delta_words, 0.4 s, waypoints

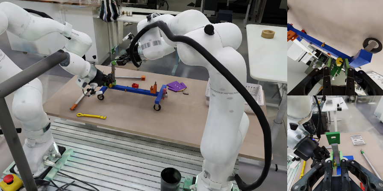R -153 609 1245, -86 42 27, 30 -1 95, 14. L -181 739 1225, 52 69 50, -85 45 26, 33. Camera 829, 0 55 83, 100 0 0

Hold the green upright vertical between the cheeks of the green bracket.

R left 10 away 4 tipnear 1 tipright 4 close 14 L right 9 up 31 near 46 tipnear 1 ccw 9 tipright 3 close 1
